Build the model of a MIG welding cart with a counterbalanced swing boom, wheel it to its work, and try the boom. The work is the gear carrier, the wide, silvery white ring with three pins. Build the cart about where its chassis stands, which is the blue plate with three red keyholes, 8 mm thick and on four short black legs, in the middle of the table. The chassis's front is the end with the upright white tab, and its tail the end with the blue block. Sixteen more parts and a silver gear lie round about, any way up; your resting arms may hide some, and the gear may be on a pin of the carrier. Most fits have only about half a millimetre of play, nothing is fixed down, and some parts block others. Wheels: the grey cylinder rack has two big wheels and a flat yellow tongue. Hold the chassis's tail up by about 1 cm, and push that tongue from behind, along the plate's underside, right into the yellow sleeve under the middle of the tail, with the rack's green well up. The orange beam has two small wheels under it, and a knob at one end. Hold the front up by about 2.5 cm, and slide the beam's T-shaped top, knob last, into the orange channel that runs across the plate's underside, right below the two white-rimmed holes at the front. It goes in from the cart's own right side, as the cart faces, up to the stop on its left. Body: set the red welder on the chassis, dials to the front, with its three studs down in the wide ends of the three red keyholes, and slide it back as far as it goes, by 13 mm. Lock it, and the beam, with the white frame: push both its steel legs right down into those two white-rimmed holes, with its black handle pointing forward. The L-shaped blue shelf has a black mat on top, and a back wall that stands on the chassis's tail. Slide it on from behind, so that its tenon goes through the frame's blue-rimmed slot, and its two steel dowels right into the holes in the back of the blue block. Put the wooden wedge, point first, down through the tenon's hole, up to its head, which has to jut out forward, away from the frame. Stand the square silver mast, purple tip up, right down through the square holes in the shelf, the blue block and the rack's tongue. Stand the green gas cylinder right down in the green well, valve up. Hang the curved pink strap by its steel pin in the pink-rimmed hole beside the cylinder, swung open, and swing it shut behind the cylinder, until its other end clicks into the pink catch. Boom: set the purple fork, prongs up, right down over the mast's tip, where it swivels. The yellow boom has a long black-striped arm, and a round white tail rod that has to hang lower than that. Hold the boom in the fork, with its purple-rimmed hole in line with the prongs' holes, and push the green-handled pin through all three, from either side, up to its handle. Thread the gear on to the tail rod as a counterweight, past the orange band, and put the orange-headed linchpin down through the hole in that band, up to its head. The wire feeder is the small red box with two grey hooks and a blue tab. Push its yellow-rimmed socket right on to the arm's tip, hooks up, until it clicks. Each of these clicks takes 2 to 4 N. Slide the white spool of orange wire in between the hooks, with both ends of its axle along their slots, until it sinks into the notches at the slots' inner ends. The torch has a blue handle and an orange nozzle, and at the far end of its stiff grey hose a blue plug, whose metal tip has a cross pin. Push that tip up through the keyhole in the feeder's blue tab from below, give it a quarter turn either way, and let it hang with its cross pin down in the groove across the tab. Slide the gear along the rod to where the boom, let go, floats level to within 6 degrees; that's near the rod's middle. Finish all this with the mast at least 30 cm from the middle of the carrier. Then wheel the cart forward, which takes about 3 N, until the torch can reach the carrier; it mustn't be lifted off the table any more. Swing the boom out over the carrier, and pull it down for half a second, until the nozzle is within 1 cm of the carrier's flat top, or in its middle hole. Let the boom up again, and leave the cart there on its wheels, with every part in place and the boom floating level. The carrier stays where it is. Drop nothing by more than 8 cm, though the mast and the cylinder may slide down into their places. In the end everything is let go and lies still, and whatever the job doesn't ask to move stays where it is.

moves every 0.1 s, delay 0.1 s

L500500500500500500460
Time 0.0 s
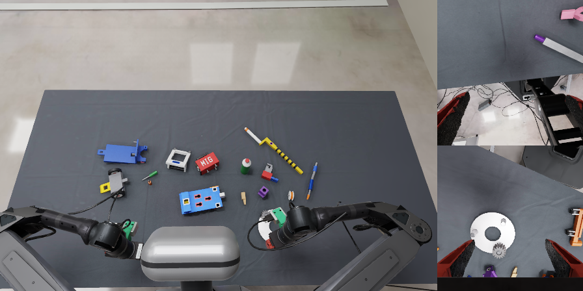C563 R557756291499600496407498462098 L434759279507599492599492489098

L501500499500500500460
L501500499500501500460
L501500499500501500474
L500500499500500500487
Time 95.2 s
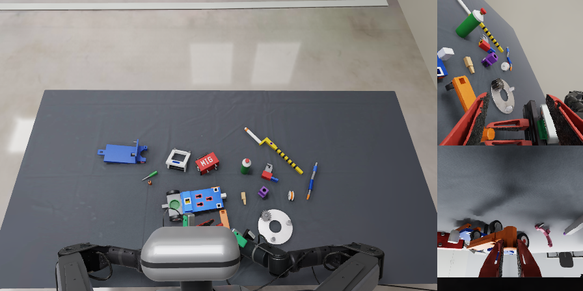C563 R513786298439567543443501418018 L504758306580519556546420461058

R495512501498501496490 L495503509504506507513
R495515501497501495490 L493503512505507508507
R493511500498500497490 L492503513505505507500
R495506500 L491504514505506507513
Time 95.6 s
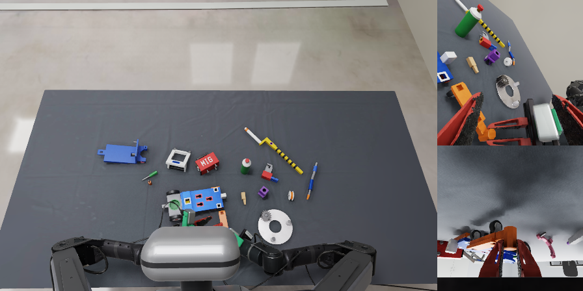C563 R512790298443571542442502418018 L504759307583523551549425455070

R497502500 L491506514506508509513
L490505516506506509507
L490505516506506509513
L491506515506508509513
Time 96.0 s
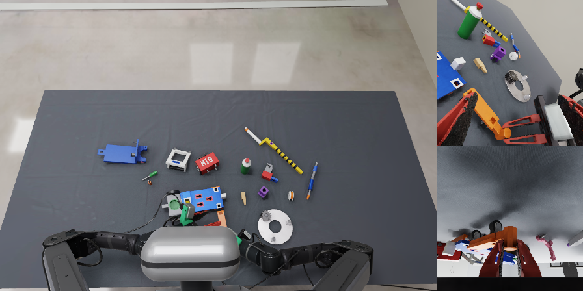C563 R511791298444571541442502418018 L501762311585530543551436443084

L490506516505507509508
L490505516506507509500
L491506515506507509500
L491506516505507509500
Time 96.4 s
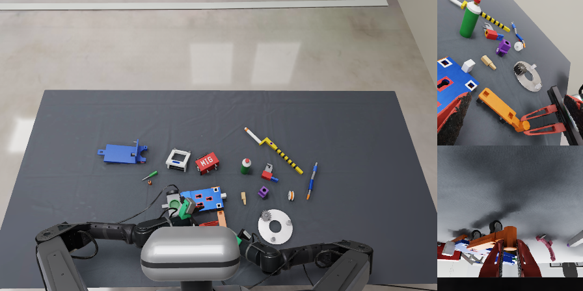C563 R511791298444571541442502418018 L498765314586538534551447432095

L491507515505507509500
L491506516506507508500
L491507515505507508500
L494504511503503505500
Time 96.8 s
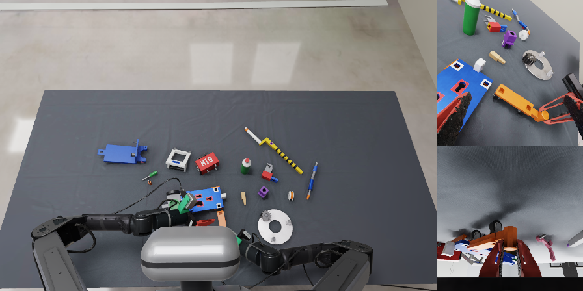C563 R511791298444571541442502418018 L494769318584546527548458423095

L495503511503503505500
L494507511504506508500
L493508514505507509500
L496504511504504505500
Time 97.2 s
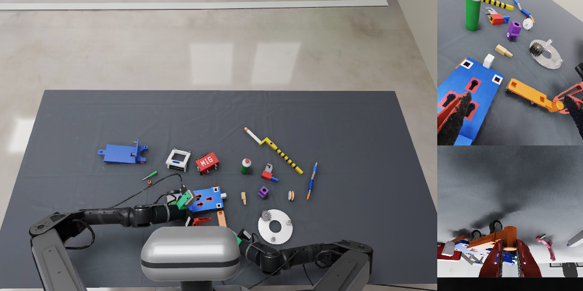C563 R511791298444571541442502418018 L492771321582552524545465418095

L497505510503504505500
L496508509504507507500
L495509512504507508500
L497505510503505506500
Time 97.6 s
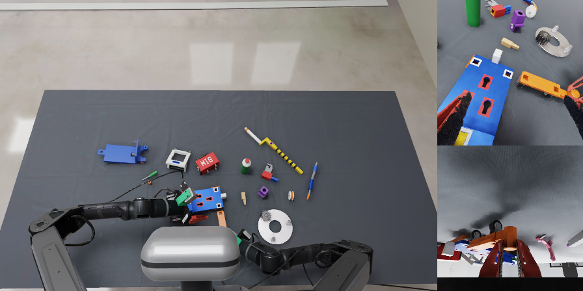C563 R511791298444571541442502418018 L489775325579558519540475412095

L498505510503505506500
L498507509504506506500
L497508510504505507500
L497507509503505506500
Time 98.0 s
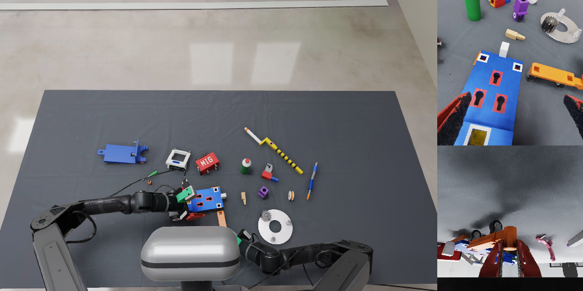C563 R511791298444571541442502418018 L487778328575564516534483408095

L500504506502503504500
L500504506502503503500
L499505505502504504500
L498506506502503504500
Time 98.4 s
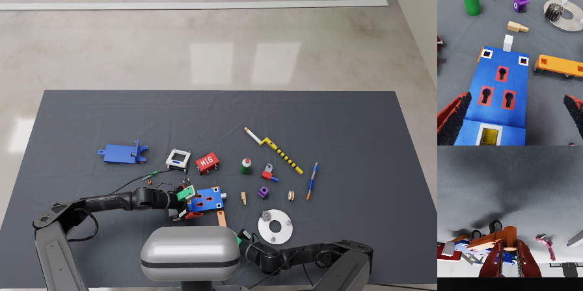C563 R511791298444571541442502418018 L486780330572568514530488405095

L499504506502503504500
L500504505502503504500
L500503505502503503500
L501503504501502502500
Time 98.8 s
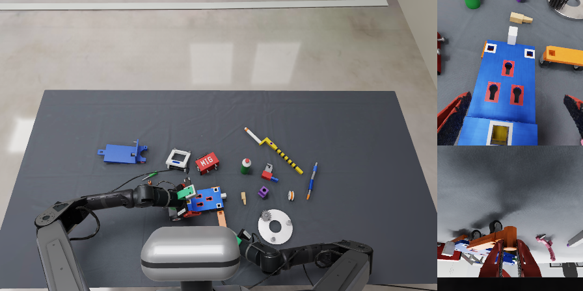C563 R511791298444571541442502418018 L484783331569571513526493404095

L500504504501502503500
L500503503501502502500
L501502503501502502500
L501502503
